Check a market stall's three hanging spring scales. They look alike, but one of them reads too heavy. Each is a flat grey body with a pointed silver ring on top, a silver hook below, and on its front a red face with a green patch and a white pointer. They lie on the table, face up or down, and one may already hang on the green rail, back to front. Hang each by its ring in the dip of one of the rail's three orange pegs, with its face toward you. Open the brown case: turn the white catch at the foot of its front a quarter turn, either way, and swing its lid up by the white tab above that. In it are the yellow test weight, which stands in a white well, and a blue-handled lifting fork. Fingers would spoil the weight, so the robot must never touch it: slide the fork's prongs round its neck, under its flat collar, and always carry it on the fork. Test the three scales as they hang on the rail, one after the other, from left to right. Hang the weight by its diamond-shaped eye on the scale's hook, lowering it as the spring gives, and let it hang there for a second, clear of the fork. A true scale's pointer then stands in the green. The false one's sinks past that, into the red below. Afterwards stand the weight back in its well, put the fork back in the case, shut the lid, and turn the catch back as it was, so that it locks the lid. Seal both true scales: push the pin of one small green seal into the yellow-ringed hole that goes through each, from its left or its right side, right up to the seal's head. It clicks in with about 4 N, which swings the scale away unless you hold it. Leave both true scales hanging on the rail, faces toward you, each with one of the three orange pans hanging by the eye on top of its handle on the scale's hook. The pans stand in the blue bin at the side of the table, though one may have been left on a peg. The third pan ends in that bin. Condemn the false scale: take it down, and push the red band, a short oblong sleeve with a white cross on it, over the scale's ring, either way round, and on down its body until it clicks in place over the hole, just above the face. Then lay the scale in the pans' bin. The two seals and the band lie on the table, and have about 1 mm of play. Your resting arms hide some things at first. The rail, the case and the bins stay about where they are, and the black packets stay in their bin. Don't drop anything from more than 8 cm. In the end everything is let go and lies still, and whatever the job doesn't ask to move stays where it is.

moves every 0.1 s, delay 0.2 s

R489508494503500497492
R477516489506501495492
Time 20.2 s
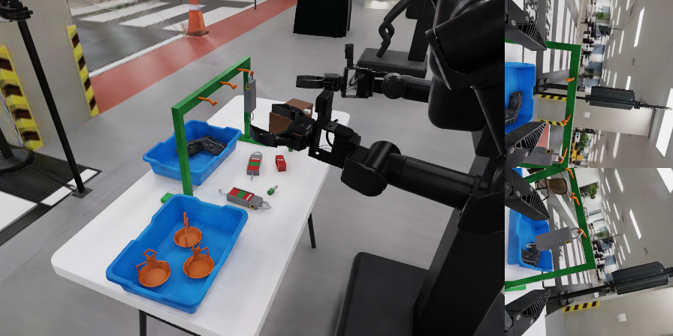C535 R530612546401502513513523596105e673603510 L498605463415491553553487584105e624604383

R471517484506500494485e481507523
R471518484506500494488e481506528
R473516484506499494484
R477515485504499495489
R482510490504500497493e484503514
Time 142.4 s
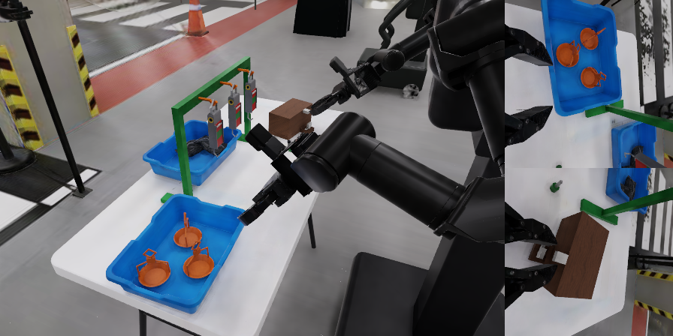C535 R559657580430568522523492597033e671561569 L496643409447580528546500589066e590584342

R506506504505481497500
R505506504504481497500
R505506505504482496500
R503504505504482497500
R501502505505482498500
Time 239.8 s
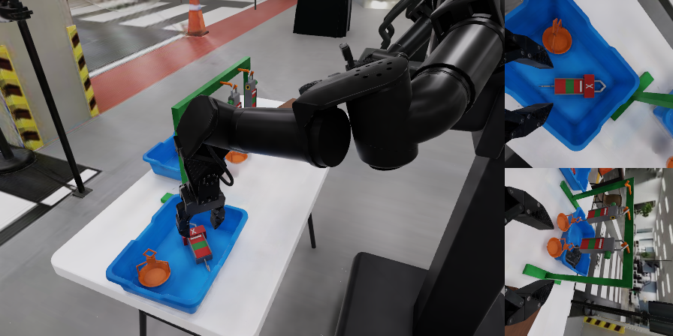C535 R539627544406534495495500600082e662557575 L468651402487595527590500543057e541553351

hold
hold
hold
hold
hold
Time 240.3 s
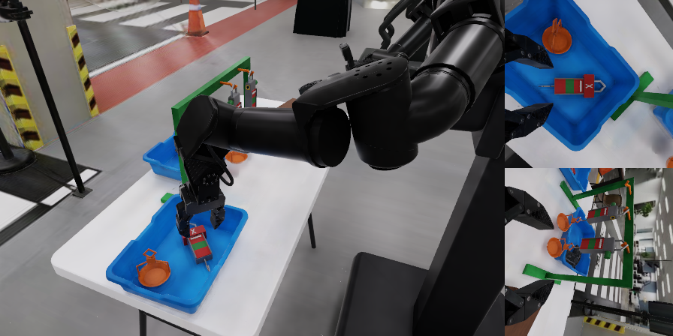C535 R539627544406534495495500600082e662557575 L468651402487595527590500543057e541553351

done
